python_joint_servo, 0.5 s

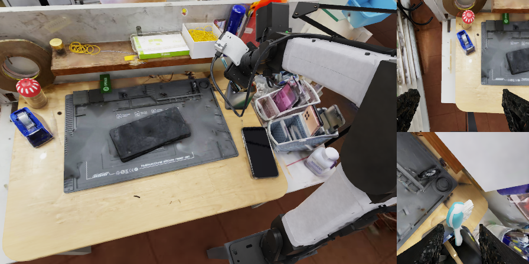R joints -8 102 72 -24 -9 -52, 458 -277 122, 60 6 -80, 60 -70 39, 41. L joints 12 76 100 -84 5 11, 274 285 327, 50 2 -87, -1 -100 -2, 94. Camera 53 2 565, 45 -25 -86, -27 -95 13
right.servo_j([-0.135, 1.772, 1.251, -0.411, -0.153, -0.909])
right.gripper.move(0.041)
left.servo_j([0.211, 1.327, 1.746, -1.466, 0.091, 0.191])
left.gripper.move(0.094)

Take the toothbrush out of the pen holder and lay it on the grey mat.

right.servo_j([-0.128, 1.785, 1.246, -0.394, -0.179, -0.907])
right.gripper.move(0.040)
